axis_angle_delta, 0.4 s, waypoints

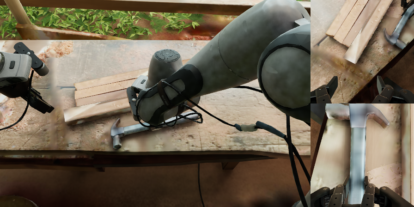R 420 20 22, -9 15 -98, 94 33 -4, 32. L 376 346 218, 18 -17 -97, -66 -75 1, 78. Camera -9 -24 828, 55 3 -84, 5 -100 0

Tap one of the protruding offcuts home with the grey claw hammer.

right position: 0.5 0.5 -0.1; rotation: 0.15 -0.84 -0.52 1.8; gripper: 0.0
left position: 0.5 0.0 0.1; rotation: -0.10 -0.20 -0.97 1.1; gripper: 7.8
